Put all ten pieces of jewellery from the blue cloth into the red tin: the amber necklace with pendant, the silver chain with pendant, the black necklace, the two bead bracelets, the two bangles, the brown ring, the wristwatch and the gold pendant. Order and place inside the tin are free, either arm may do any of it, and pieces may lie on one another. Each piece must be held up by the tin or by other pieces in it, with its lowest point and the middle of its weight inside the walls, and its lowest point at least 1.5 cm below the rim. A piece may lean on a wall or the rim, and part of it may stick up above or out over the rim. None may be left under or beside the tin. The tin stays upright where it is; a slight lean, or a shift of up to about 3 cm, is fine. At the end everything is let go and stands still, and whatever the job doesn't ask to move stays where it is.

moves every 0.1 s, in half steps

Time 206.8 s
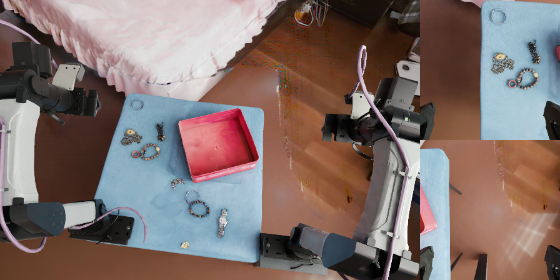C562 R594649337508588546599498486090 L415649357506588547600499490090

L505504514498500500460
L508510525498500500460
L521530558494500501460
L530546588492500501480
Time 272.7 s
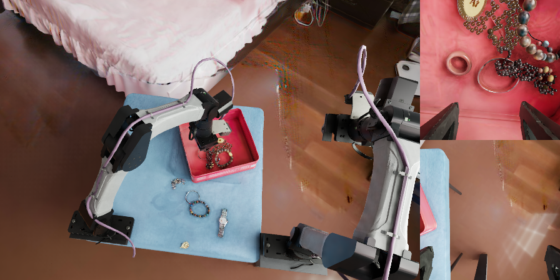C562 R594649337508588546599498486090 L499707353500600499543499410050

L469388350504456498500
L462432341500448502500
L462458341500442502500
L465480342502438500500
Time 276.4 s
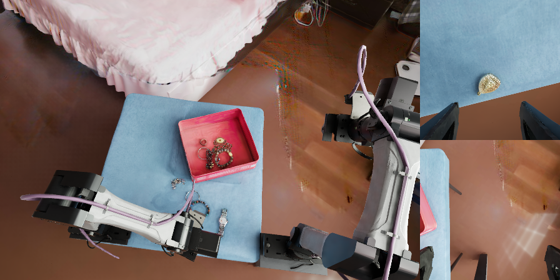C562 R594649337508588546599498486090 L486716271499600499591501459050

L499494506
L498494504
L498494504
L501506508502504500500
L503518510502510500500
L503530510502510500500
L505540508502510500500
L507540507502506498500
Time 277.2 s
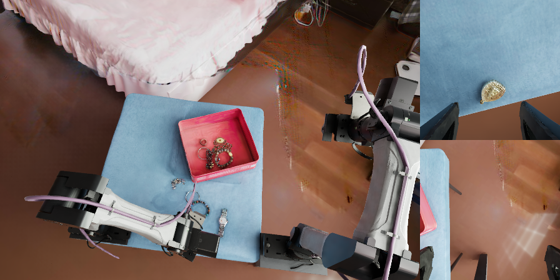C562 R594649337508588546599498486090 L485720271498600500590502456050

L508534505
L512524505
L512518505
L510512505
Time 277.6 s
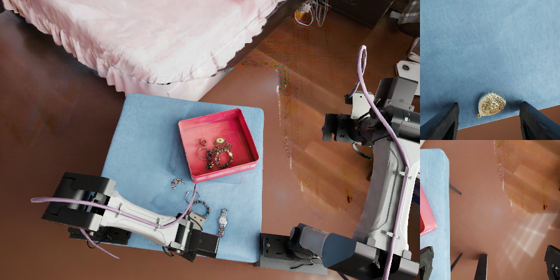C562 R594649337508588546599498486090 L485723271499600500589501455050

L507508507
L505506508
L503506508
L503506508
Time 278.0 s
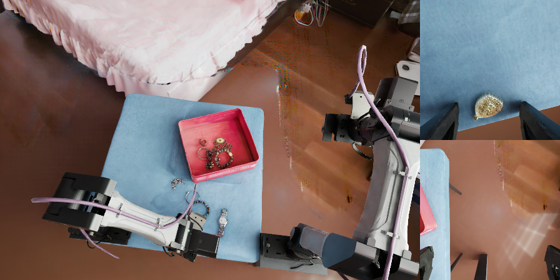C562 R594649337508588546599498486090 L486724271500600499589500455050

L501506508
L501506508
L501506508
L501506508
L501506508
L501504506
L501502506
L503502506
L501502506
L501502506
L500502504
L500502504
L500502504
L501502506
L502502504
L500502504
L500502504
L500502504
L500502504
L500502504
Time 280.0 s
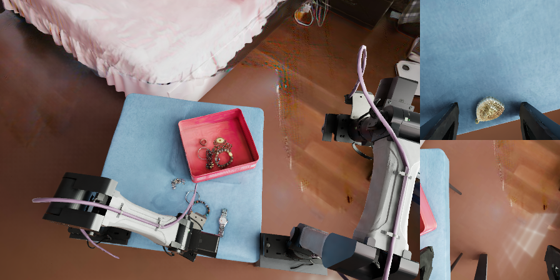C562 R594649337508588546599498486090 L486724272500600500589500455050

L502502504500502500460
L500502502500500500460
L500502502500500500470
L500502500500500500480
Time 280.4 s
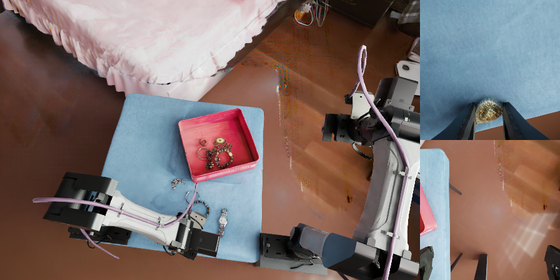C562 R594649337508588546599498486090 L486724272500600500589500455022

L500502500500500500480
L500502500500500500480
L500488500
L500474500
L501438514500504500490
L504400528500508500490
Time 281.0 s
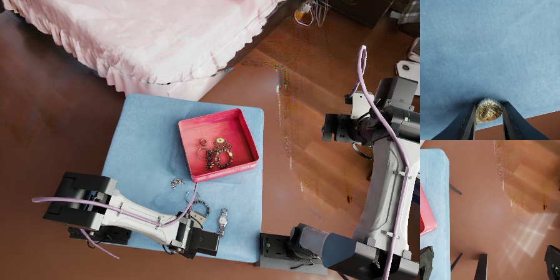C562 R594649337508588546599498486090 L485722273498600500589502454022

L514374565500516496490
L512368597500524496490
L501392628500534502490
L492416641503544508490
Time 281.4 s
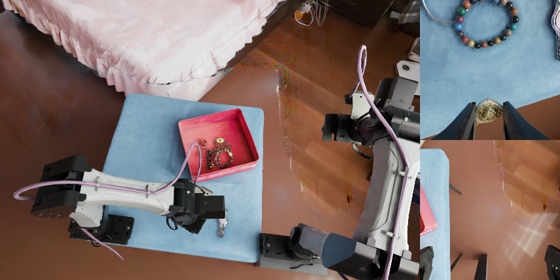C562 R594649337508588546599498486090 L490705291502600500587498450022

L494436645501554508490
L498450647501560506490
L503468650499564506490
L507478650498566504490
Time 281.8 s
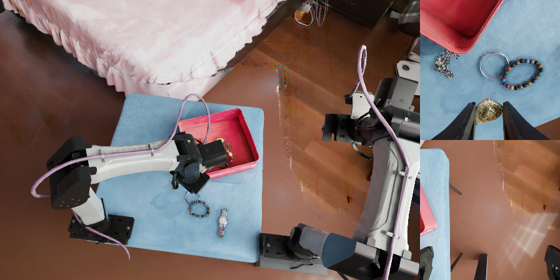C562 R594649337508588546599498486090 L490698318500600500575500434022

L511482650498566502490
L515484649500566500490
L517492649500564498490
L517502647498562500490
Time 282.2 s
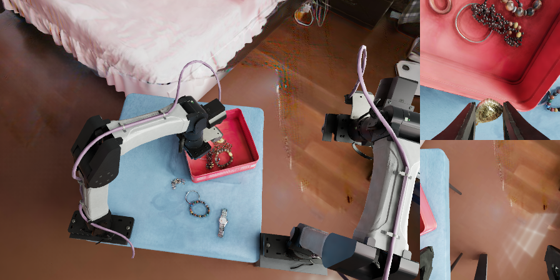C562 R594649337508588546599498486090 L492698344500600500556500417022

L515528627498554500490
L513550605498548500490
L507564562498540500490
L514566541500532496490
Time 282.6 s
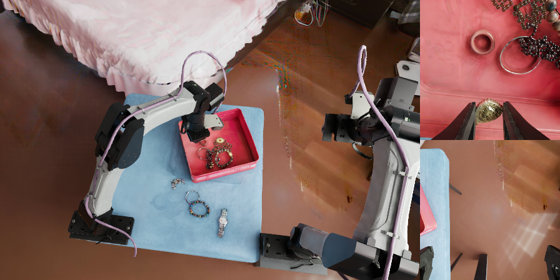C562 R594649337508588546599498486090 L492708361497600498539500408022

L520552524501524492490
L519546516503518492490
L515540509501512494490
L513534507501508494490
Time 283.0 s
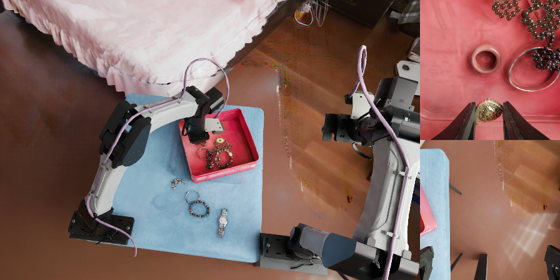C562 R594649337508588546599498486090 L493715362497600499531500405022

L513524507501504494490
L512516505499502494490
L512512505
L510512503
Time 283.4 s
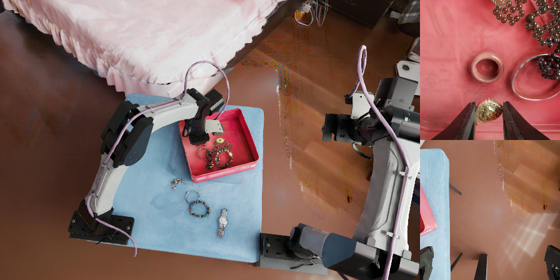C562 R594649337508588546599498486090 L493718363498600499530500405022

L508510501
L508510501
L508508499
L508506499
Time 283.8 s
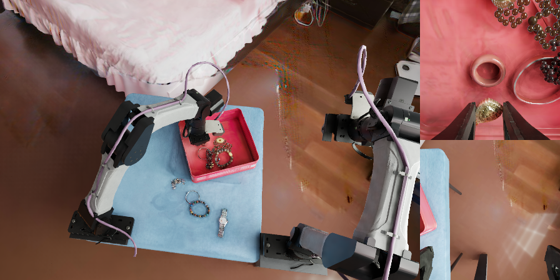C562 R594649337508588546599498486090 L493718363498600500530500405022

L506506499
L506506499
L506506499
L506506499
L506506499
L506504499
L506504497
L506500497
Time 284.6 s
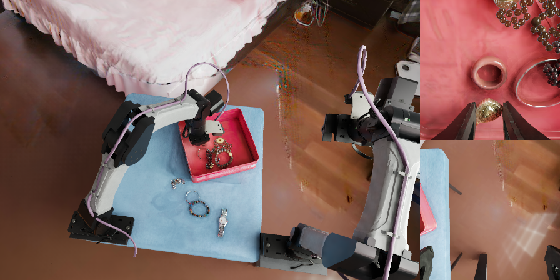C562 R594649337508588546599498486090 L493719364498600500530500405022

L506500497
L506500497
L506500497
L506500497
L506500496
L506500497
L506500496
L506500496
L506500497
L506500496
L506500496
L506500496
L506500496
L506500496
L506500496
L506498496498500498530
L506498496498500498530
L506496496500500498525
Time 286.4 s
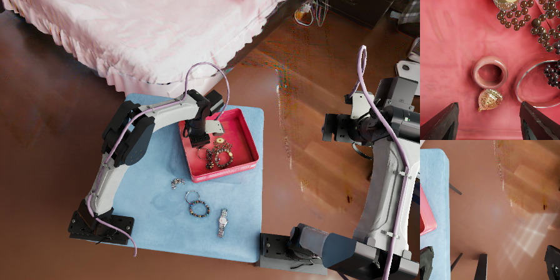C562 R594649337508588546599498486090 L494719364498600500530500405050

L506496496
L504482496
L504466496
L499426486499498494500
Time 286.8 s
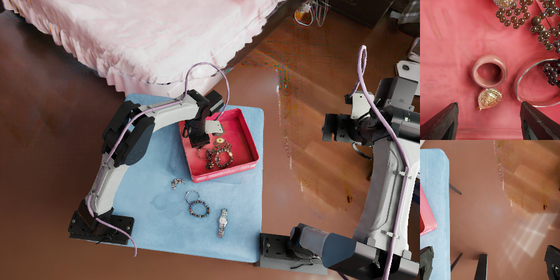C562 R594649337508588546599498486090 L493719363498600499530500405051

L496386476503496490500
L486348449508492477500
L475322424515486465500
L456354383517480458500
